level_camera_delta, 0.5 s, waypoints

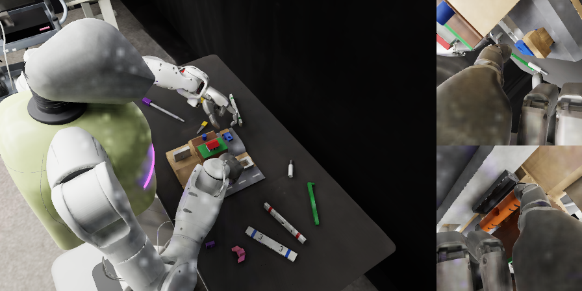R 9 960 622, -16 93 33, -88 1 -47, 62, tips -48 -57 204, -46 -130 202, -20 -74 103, 1 -77 96, 20 -84 87. L 26 940 813, 19 66 -73, 93 12 35, 45, tips -49 66 202, -47 120 202, -20 74 102, 0 76 96, 18 82 86. Camera 1023, 0 80 60, 100 0 0

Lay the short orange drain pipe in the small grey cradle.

R500505501499501500457 L500500500500500500503t500500500i500499500
